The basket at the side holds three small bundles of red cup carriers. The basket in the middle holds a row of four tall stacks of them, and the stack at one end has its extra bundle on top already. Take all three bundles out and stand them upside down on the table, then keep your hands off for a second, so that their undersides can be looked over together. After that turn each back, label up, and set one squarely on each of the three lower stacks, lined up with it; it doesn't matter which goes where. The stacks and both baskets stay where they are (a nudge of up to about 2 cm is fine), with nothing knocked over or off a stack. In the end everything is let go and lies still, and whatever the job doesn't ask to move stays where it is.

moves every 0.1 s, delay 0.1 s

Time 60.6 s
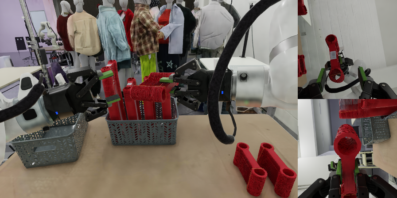C524 R503538365409502542501600498018e629498258 L480538360591486540492402484063e375494240

R479500512 L516500500
R491499507 L514499500
R498497502 L513500501
L510500501
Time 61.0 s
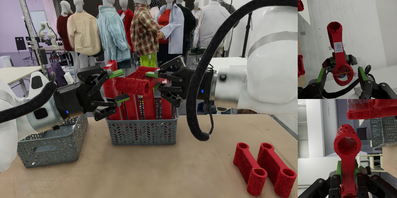C524 R497538369410500543499600500018e622495260 L486537360591486540492402484063e377493242

L508500501
L504500500
hold
hold
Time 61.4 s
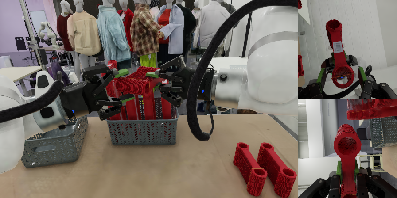C524 R497538369410500543499600500018e622495260 L488537360591486540492402484063e378493244

hold
hold
hold
L500500500500500500460
L500500501500500500460
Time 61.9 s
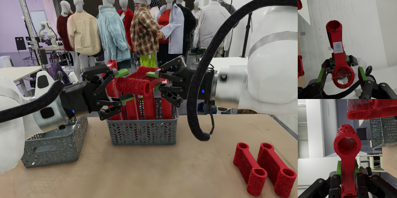C524 R497538368410500543499600500018e622495260 L488537360591486540492402484061e378493244

L499500501500500500460
L500499501500500500460
L500499500500500500460
L500500500500500501464
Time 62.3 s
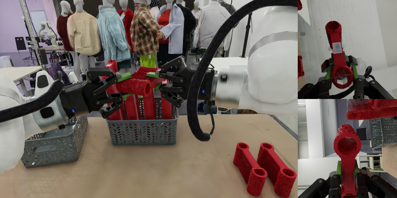C524 R497538369410500544500600499018e622495260 L488537361590486540492402484037e378493243

L500500500499500501464
L500500500499500500464
hold
hold
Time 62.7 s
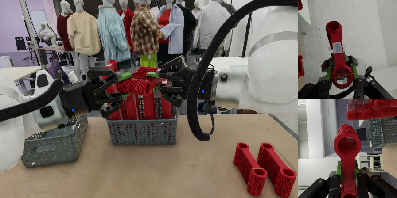C524 R497538369410500544499600499018e622495260 L488537361591487540492402484037e378493243

hold
R500500500500500500526
R500500500500500500526
R506500497500500500526 L493501504
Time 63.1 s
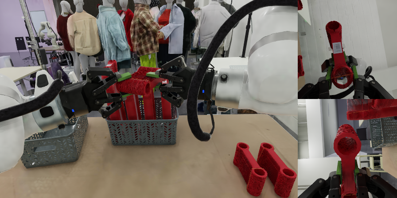C524 R497538368410499543499600500026e623496259 L488537361591487540492401485037e378493243

R513501495500501499518 L487500507
R526503489500500498508 L484495511500501507490
R533505485499500497500 L487491512499501513490
R540516488496498490500 L495484513498500520490
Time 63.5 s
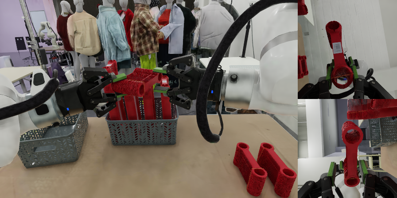C524 R506538365410501543501600500043e630499256 L483537365592495540501401486037e377493243

R538523492495496483500 L502485511497500524490
R524516497496497487500 L504491506498500516490
R523520498495497485500 L503489508498500515490
R531530498494496479500 L503493509497501521490
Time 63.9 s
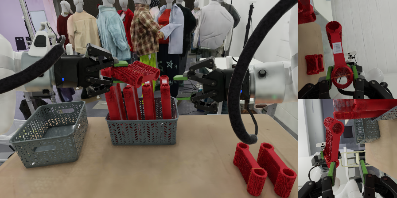C524 R517545363410520540520598496043e637504249 L484533368590520539526404488037e378493241

R540535498492494473500e469490455 L505481513497500527490
R544538496491495471500e457486455 L505480513497499527490
R545541497490495470500e454485468 L504489514497499529490
R540533498491496474500 L505485516498499529490
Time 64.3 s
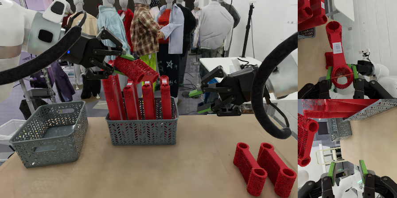C524 R533559362422556529556583491043e628501239 L486528372576553537560420492037e385492245

R535526500493496477500 L505486521499498528490
R537530500493496476500 L506489523501498527490
R537529500493496476500 L508494527505498525490
R537528500493496477500 L509495530507497525490
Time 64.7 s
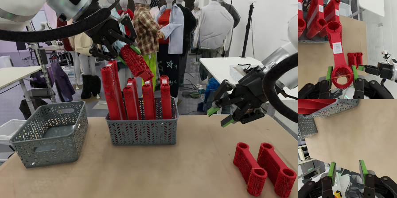C524 R548571361444581518581558489043e616496237 L489524381549578539586450492037e394491255

R537528500494496477500 L510503537512497523490
R537528500494496476500 L512508543515498521490
R536526500494496477500 L513516547520498516490
R534526500494496478500 L513519549522499513490
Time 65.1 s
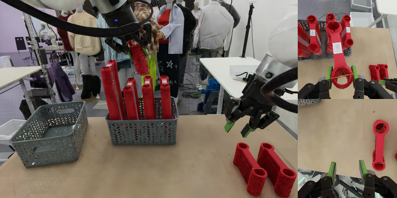C524 R562583361474596508596526492043e608493242 L493529397523580555597481487037e400492270

R528520501495498483500 L511517543520500510490
R523516500496498486500 L509515537517500509490
R518512500497498489500 L506506527513499506490
R517512501498499490500 L506503517509499503490
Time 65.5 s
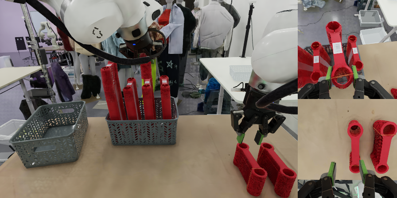C524 R572590360496600501600505496043e603491247 L496537413513567573599498485037e403494282

R509506502499500495500 L502498507505500502490
R503501501 L500496503
R501499501 L500496501
L500496501
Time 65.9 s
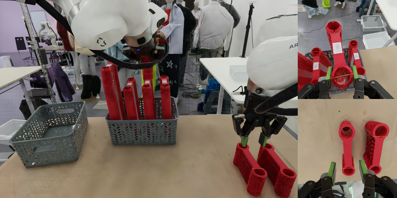C524 R574592361500600500600500496043e601491249 L497538414511565575599500485037e403495285

L500496501
L500497500
L500498500
hold
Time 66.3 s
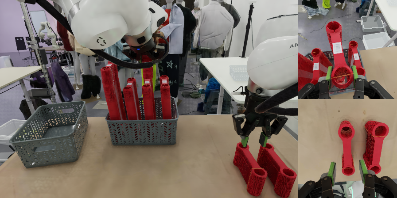C524 R575592361500600500600500496043e601491249 L497537414511564576599500485037e403495285

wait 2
R500506500 L506501499
R500511500 L511504499500501499490
R500521501 L523508498499503500490
R501526501 L529510499499503500490
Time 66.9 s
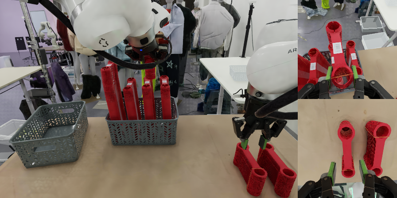C524 R575596360500600500600500496043e601491251 L501539414513564576599500483037e405496287

R501526501 L532512501500503500490
R500522501 L527513504
R499518501 L515511510500501500490
R500518501 L507509513
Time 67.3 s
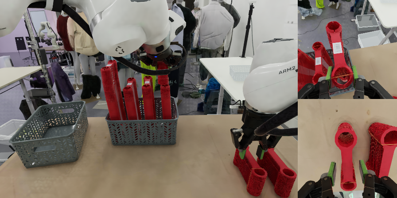C524 R575606361500600500600500496043e599490255 L512544415516564575598500480037e408499294

R500516501 L501506514
R500513500 L502507511
R499507500 L502503506
L501500502
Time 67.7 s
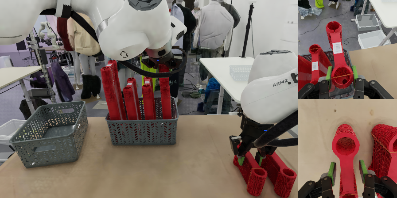C524 R575612361500600500600500496043e598490258 L512547419516564575598500479037e409501297

hold
hold
hold
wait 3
R500499500500500500460 L500502501
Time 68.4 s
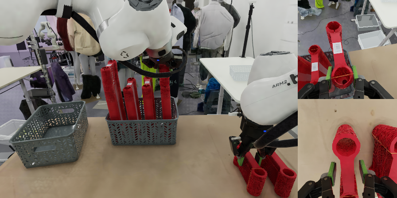C524 R575612361500600500600500496043e598490258 L512547419516564575598500479037e409502298

R500499500500500500460 L500503501
R500499500500500500460 L500505501
R500500499500500500469 L500505500
R500500499500500500478 L500505500
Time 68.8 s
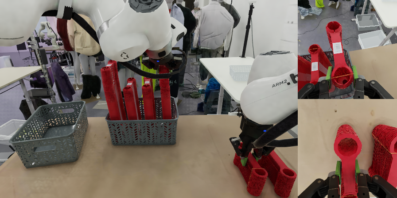C524 R575611361500600500600500496019e598490258 L512548419515564575598500480037e409502298

R500500500500500500480 L500505500
R500499500500500500481 L500507500
R500500500500500500481 L500500500
hold
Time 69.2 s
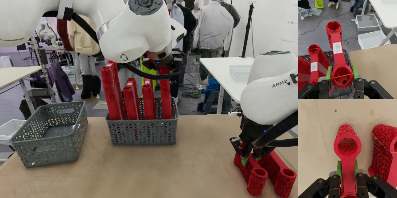C524 R575611361500600500600500496018e598490258 L512548419516564575598500480037e409502298

hold
hold
hold
R500492500 L500500500500500500526
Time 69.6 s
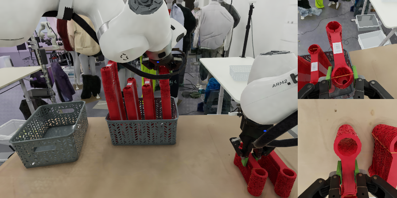C524 R575611361500600500600500496018e599490257 L512548419516564575598500480037e409502298

R500483500 L500500500500500500526
R497466500500500502490 L499494494500500500526
R494456500501501503490 L498488489500500500519
R477455499503502514490 L494475477500500500511
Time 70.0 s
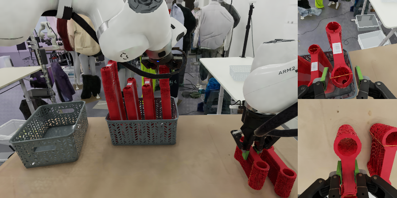C524 R574599361497600501600503495018e601491252 L512546418516564575598500479060e408500295

R463460499505504523490 L492468470
R456467499506504527490 L482473460492499497500
R457471500506504526490 L475485455484497494500
R455472500506504527490 L470506463477497491500
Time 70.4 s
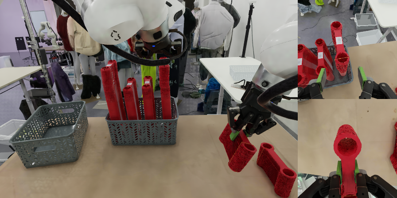C524 R556583361462592509592539491018e609493242 L506535402518571568598492482063e405495283

R456471501507505527490 L471519470475497490500
R456470500507505527490 L473527475476499486500
R456470499507505527490 L472522475479498483500
R457471501506505527490 L473515473484498479500
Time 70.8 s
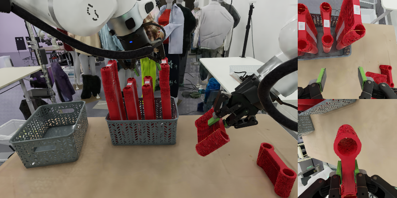C524 R538570360430569520568572490018e620497240 L495543390532585542595468494063e400492270

R456470501507505526490 L476513474488499476500
R456470501507505526490 L478510478493499473500
R457470501507505527490 L479509479495499472500
R458470502507505527490e526508542 L483505481498499472500
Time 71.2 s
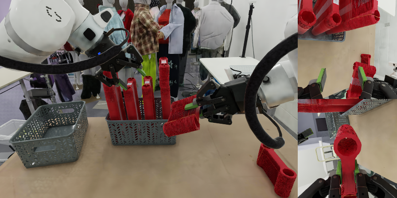C524 R520557360411536530535593493018e632501246 L486546381561572532576435502063e394491256

R458469503507505527490e506499538 L484503483500499472500
R457470507507505524490 L484501485502498472500
R453473510506506522490e469481524 L484501485503498472500
R461485513504505513490e465481521 L485501485503498472500
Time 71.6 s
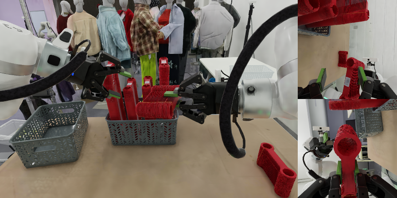C524 R504547360407504536503600498018e633501258 L479546375584541535543410502063e385491247

R472495513502502504490 L486501485502498472500
R490498507 L492501487502498474500
R499498502 L499501488502498477500
R502501500 L514501492501498486500
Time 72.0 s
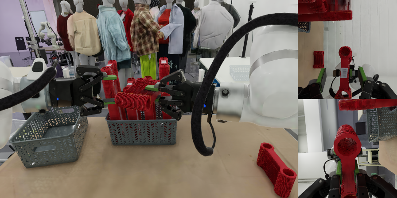C524 R496546363407500537500600500018e625496263 L476545369592505538505400500063e379492245

L524502496501499494500
L531501499
L529503502
L524503502
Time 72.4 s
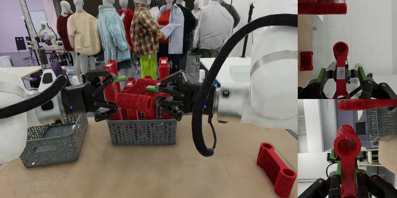C524 R497546363407500537500600500018e625496263 L487545368592499539500400499063e381491249

L521502500
L511502500
L504502500
L499502501
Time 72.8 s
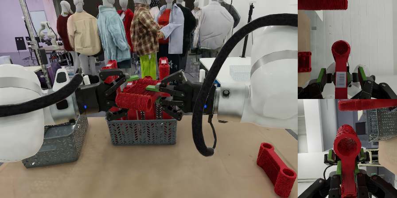C524 R497546363407500537500600500018e625496263 L493545368592499539500400499063e384491252

L499502500
L499502500
L499502500
L500502500
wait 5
L500500500500500500460
L500501500500500500460
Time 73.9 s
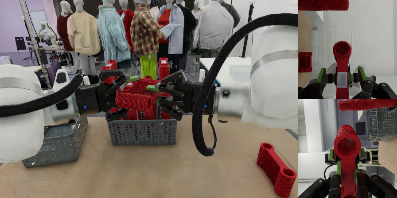C524 R497546363407500537500600500018e625496263 L492545368592500539500400499060e384491252

L500501500500500500460
L500501501500500500460
L499500500500500499460
L500500500500500499467
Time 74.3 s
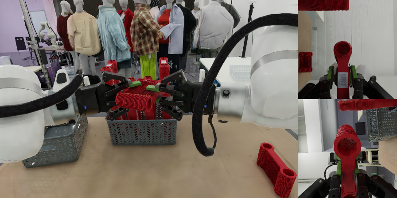C524 R497546363407500537500600500018e625496262 L492546368592500539500400499025e384491252

L500501500500500500476
L500501500500500500480
L500501500500500500480
L500501500500500500481
R500499500500500500526
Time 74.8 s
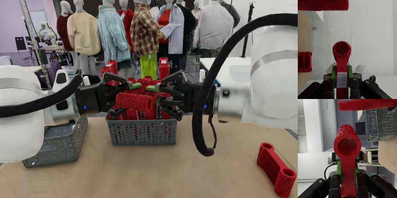C524 R497546363407500537500600500018e625496262 L492546368592500539500400499020e384491252

R501499500500500500526 L499501500
R506499497500500500526 L492501503
R511500496500501500518 L485499506
R522502491499500499508 L481493507499500507490
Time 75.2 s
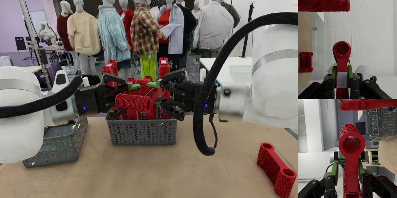C524 R499545363407499538499600500043e629498261 L489547370592500540500400500020e383491251

R528504487 L482486504498501514490
R538510488498499492500 L489478502497501522490
R544518491497498486500 L495479499496502525490
R544522495494496481500 L499482499495502525490
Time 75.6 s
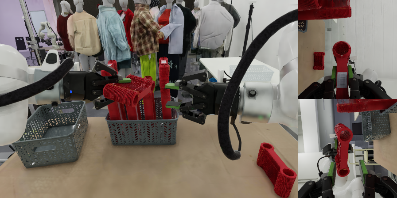C524 R514548359408510537511599499043e639504254 L485541371589527537528404503020e381492247

R524514497496497489500 L498486500497501516490
R526520498495497485500e488496470 L495487500497500517490
R535523499495497480500e472489458 L496485498496500523490
R546529498493496475500 L495476498495500529490
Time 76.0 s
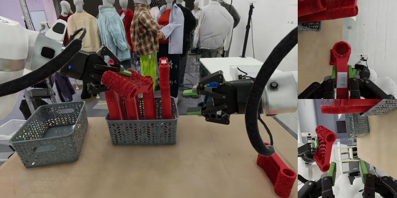C524 R526555359411532532532595496043e640507244 L484536370578552534554416506020e383492244

R547528496492496476500 L493477501497500529490
R542525499493496478500 L493482504498500529490
R541524501494497478500 L496485506500499527490
R542524500494497478500 L495486508502499527490
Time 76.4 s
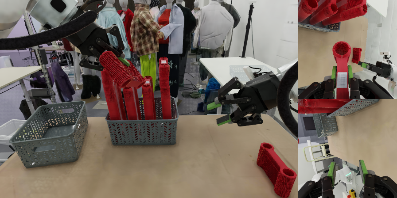C524 R545566359425562524562578491043e626502232 L482529371551580531583445507020e391492246

R543523499494497478500 L494490512506499526490
R543523499493497478500 L494494516509499526490
R542524500493497478500 L495503522516499522490
R542523501494496478500 L495510526520499518490
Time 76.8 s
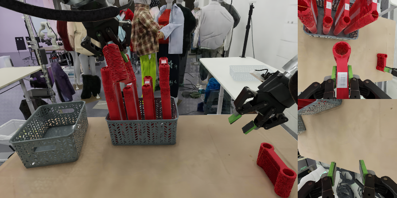C524 R563576358449585514584553490043e616498233 L479527377519589543598478502020e397491252

R543522501495496478500 L494517533523500514490
R543523500494497479500 L494518539524501513490
R540522500495498480500 L497511553518501509490
R538520500495497480500 L501507562512500506490
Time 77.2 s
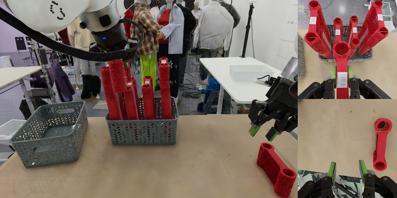C524 R581585359477597506597524492043e609494238 L477535392504574567600498496020e400491258

R530515500496498484500 L503499562505500502490
R522512500497499489500 L504497552
R518510501498498491500 L504494531
R518510500498498491500 L501493522
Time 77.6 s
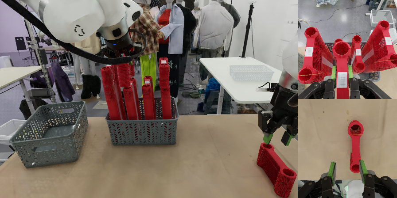C524 R592590359496600502600504495043e605492242 L477536414504571570600500495020e400492275

R509506501498500495500 L501496509
R502502501 L500497503
L499497499
L499497499
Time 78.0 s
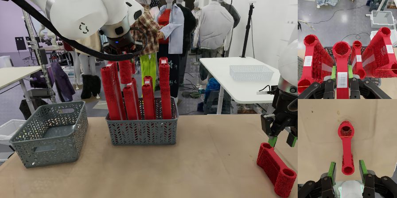C524 R594592359500600500600500495043e604492244 L478536417504571570600500495020e400493279

L498497500
L498497500
L499497500
hold
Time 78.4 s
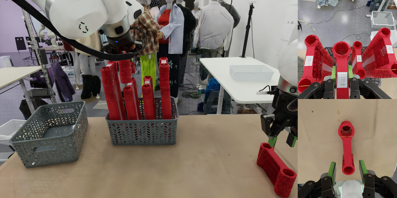C524 R594592359500600500600500495043e604492244 L478535417503571570600500496020e400493280

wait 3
R500505501 L506502504
R501511501 L511504508
R501521501 L524509516
R502527501 L531511521
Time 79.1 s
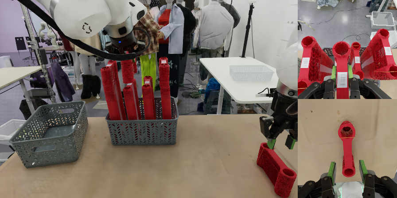C524 R594596359500600500600500495043e603491247 L482536420503571570600500496020e401495286

R501526501 L534513524501499500490
R501522502 L530513525
R501518501 L518511522
R501519500 L509510518
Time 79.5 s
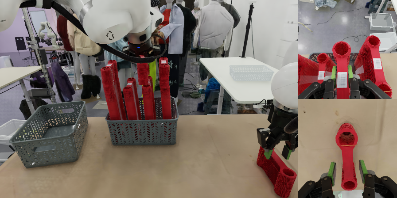C524 R594606360500600500600500494043e602491251 L494543429503571571600500497020e405502300

R500516500 L501507514
R500513501 L502507511
R500507501 L503505507
R500503500 L502502503
